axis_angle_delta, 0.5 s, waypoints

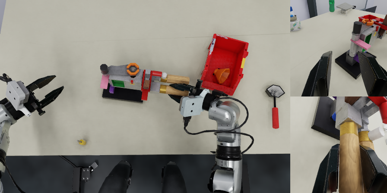R 354 -69 102, 34 86 -38, 79 -4 61, 24. L 324 244 182, 68 -72 -12, -72 -69 0, 34. Camera 137 -6 823, 26 2 -97, 8 -100 0

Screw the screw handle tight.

right position: 0.0 0.0 0.1; rotation: 0.42 0.91 -0.04 0.7; gripper: 3.6
left position: 0.0 0.0 0.0; gripper: 3.5
